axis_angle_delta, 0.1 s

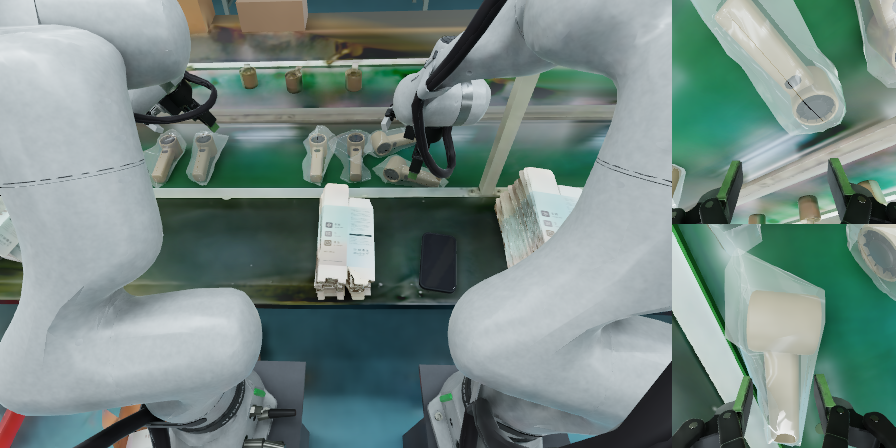R 584 -171 33, -1 9 -100, 95 -31 -4, 53. L 692 412 104, 29 -19 -94, 59 81 2, 71. Camera -110 5 717, 59 4 -80, 3 -100 -3

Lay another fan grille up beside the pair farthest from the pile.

right position: 0.4 0.1 -2.2; rotation: -0.98 -0.14 -0.16 1.5; gripper: 5.2
left position: -1.3 -2.6 1.2; rotation: -0.08 -0.40 -0.91 11.4; gripper: 7.1
